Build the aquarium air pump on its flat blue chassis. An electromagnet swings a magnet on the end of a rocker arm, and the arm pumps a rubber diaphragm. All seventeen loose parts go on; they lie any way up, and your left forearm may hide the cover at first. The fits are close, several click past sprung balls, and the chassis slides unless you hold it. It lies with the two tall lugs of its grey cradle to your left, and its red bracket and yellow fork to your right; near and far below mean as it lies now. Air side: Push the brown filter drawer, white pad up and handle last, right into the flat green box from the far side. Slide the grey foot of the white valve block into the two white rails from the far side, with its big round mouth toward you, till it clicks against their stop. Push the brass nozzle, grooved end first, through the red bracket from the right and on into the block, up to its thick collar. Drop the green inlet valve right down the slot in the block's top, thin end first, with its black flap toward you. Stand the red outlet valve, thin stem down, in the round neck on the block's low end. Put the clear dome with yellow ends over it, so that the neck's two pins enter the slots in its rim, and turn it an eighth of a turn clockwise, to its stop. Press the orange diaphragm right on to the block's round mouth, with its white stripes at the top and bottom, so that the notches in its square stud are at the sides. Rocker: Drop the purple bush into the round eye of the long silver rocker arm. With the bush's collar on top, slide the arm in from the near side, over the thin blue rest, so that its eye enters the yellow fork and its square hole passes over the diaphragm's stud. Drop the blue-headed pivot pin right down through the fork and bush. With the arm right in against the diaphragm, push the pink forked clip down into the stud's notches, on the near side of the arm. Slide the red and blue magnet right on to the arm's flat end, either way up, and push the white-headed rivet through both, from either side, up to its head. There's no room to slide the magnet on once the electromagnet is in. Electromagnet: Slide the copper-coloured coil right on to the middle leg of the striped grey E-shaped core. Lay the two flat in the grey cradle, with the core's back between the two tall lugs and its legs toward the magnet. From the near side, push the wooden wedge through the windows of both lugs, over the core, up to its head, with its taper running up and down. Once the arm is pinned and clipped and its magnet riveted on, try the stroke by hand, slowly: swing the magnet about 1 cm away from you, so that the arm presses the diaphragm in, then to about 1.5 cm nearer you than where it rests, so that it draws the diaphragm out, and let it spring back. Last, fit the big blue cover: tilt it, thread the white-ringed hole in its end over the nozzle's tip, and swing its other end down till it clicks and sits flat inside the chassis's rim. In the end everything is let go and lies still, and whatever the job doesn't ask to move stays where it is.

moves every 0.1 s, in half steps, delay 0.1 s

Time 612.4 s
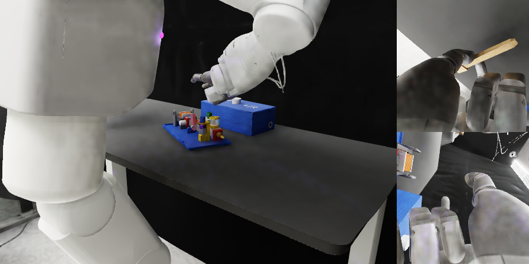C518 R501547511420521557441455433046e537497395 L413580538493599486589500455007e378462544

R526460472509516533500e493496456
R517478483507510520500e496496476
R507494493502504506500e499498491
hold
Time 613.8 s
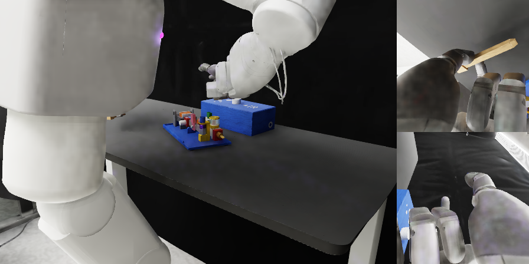C518 R505540506424501565445446436046e536497387 L428580532504597476595489472007e379466544

L588488455473462492496e504530499
L591484456471460494496e504532499
L591478456467460494496e503536498
L591474456461458496496e502538496
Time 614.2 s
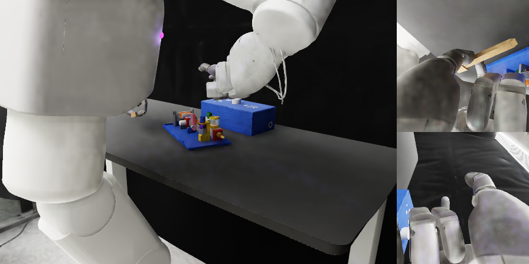C518 R505540506424501565445446436046e536497387 L448576523520589459598480505007e379472544

L588472458454456498496e501540494
L581468462453458499496e497540492
L575464467450458501496e496540491
L569464473448460502496e495538489
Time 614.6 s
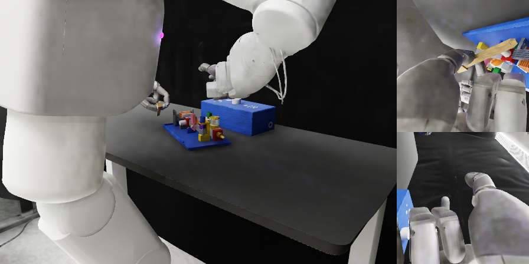C518 R505540506424501565445446436046e536497387 L468568515539570441589487543007e379481543

L562464476446464504496e495538489
L555462481443466503496e494536487
L548462485446468504496e491534487
L541466488446472504496e490532485
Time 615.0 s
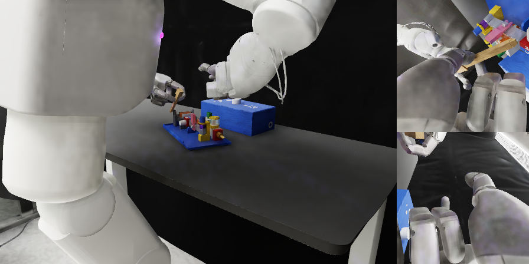C518 R505540506424501565445446436046e536497387 L483559511557544430573513568007e378489540

L534468493448476502496e490530485
L528468495452478502496e490526485
L520470498457482501496e489522488
L517474500461486500496e489520488
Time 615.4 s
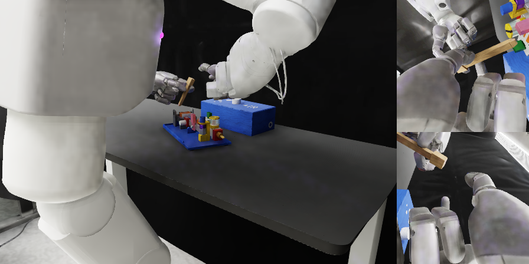C518 R505540506424501565445446436046e536497387 L490551510570517431559541570007e376495537

L514480502466488500496e492518489
L510484500473490500496e494514492
L507486500480494499496e495508493
L503494500490498500496e498504497
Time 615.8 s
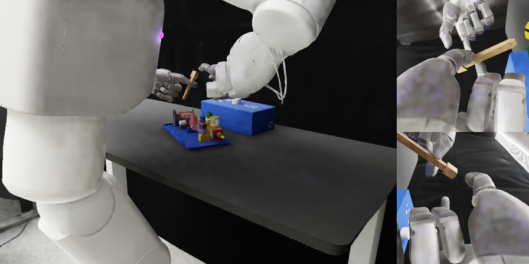C518 R505540506424501565445446436046e536497387 L493547511576501435553556563007e374498535

Le499502498
hold
hold
hold
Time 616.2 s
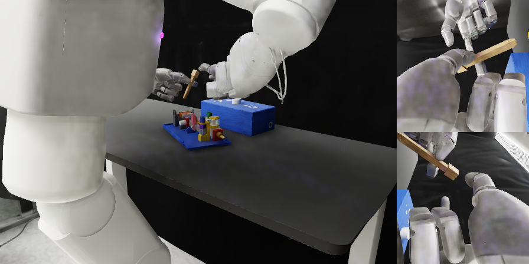C518 R505540506424501565445446436046e536497387 L493546511576499436553558562007e374499535

hold
R493500507500500500481
R486500512502500499481
R485500513502500499494
R486500512
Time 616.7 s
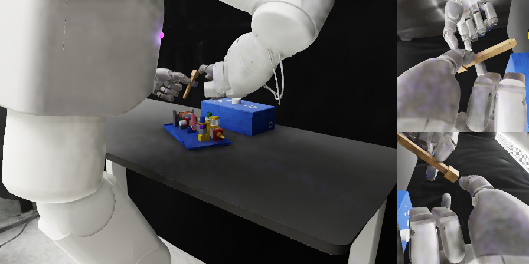C518 R504540508424501565444447436028e536498388 L493546511576499435553558562007e374499535

R490500510
R490500507
R490500507
R491500509502502499500
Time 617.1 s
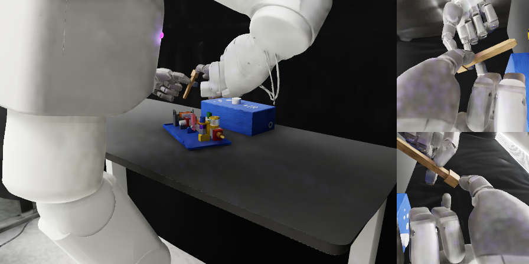C518 R501540510424501566444447436028e535499390 L493546511576499435553558562007e374499535

R493500507
R492500506
R492500506
R493500505
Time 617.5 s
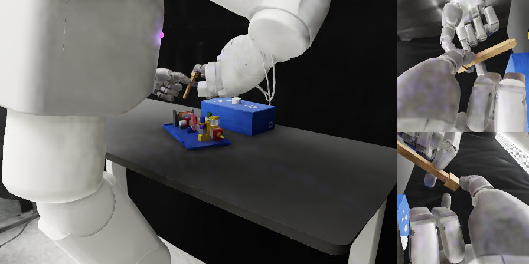C518 R500540511425501566443448436028e535500391 L493546511576499435553558562007e374499535

R495500503
R495500503
R495500503
R495500503
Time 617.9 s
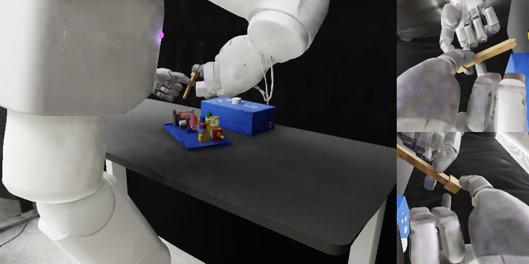C518 R499540512425501566443448436028e535501392 L493546511576499435553558562007e374499535

R495500506
R495500506
R495500503
R495500503
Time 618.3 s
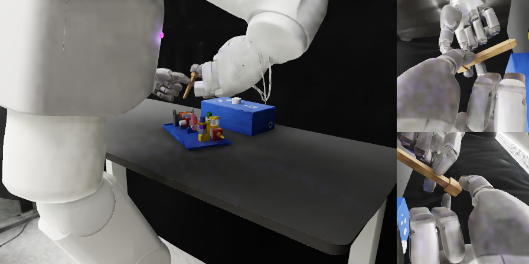C518 R498540513425501566443448436028e535501393 L493546511576499435553558562007e374499535

R493500505
R493500505
R497500502500500500472
R500500503500500500472
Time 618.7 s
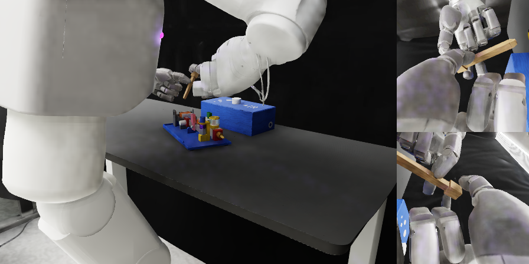C518 R496540514425501566443448436013e535502394 L493546511576499435553558562007e374499535

R501500502499500498489
R500500500499500498489
R502502499500500500489
R502502499
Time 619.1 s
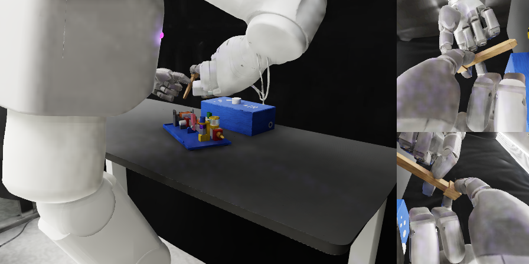C518 R496540514425501566443448436013e535502394 L493546511576499436553558562007e374499535

hold
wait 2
L500498500500500500517
L500498500500500500517
L500500500500500500511
